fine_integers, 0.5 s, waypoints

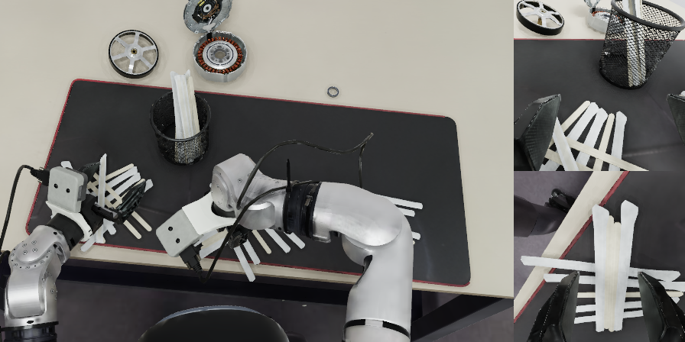R 280 -29 35, -4 7 -100, 89 46 0, 47. L 364 128 64, 77 -58 -26, -54 -82 22, 82. Camera 0 1 861, 41 -9 -91, -10 -99 6
28021,-2879,3501,-15975,-26185,-643,4750,36439,12824,6448,21067,-4424,14980,8240

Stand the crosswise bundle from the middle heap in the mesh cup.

28112,-2242,2607,-15903,-26194,-639,4796,36437,12818,6453,21066,-4429,14978,8240
